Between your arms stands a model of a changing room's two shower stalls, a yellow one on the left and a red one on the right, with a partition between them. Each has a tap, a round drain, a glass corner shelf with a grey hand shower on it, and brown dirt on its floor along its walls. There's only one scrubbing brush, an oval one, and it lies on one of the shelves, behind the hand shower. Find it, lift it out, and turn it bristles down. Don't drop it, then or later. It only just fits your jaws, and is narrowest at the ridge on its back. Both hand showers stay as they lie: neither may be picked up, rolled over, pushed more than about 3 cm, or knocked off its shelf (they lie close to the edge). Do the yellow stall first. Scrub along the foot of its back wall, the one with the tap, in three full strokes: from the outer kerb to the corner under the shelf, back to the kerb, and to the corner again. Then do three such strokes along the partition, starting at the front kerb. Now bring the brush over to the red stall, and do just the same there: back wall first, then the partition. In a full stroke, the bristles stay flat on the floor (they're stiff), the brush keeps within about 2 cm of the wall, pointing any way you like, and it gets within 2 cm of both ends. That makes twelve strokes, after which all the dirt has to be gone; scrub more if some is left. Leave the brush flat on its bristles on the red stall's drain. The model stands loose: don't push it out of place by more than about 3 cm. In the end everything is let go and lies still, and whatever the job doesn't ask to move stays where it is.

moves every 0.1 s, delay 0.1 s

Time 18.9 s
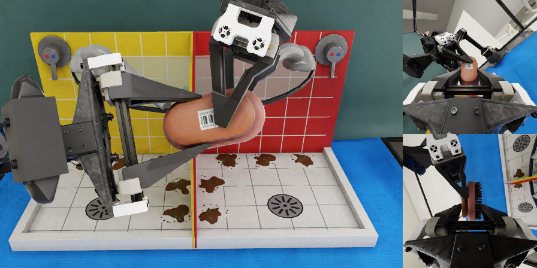C531 R503550338465586464520545587050 L501547334598493518516581444044

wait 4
R500500500500500500514
R500500500500500500513
R500500500500500500511
hold
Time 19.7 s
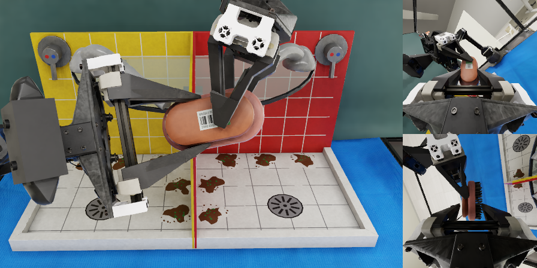C531 R503550338465586464520545587061 L501548335598493518516582444044

hold
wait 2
R504491503
R508482507
R511469513
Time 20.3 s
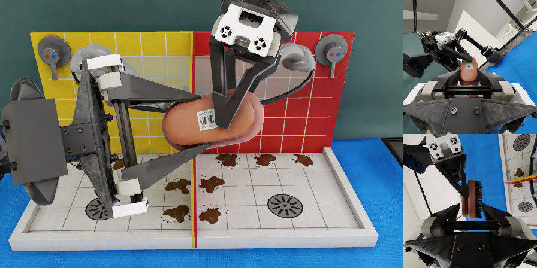C531 R504548338467587463519544587061 L501548335598493518516582444044

R513462518
R510466518
R506475514500502504500 L497505500497500501490
R502483510500503507500 L494510501496500502490
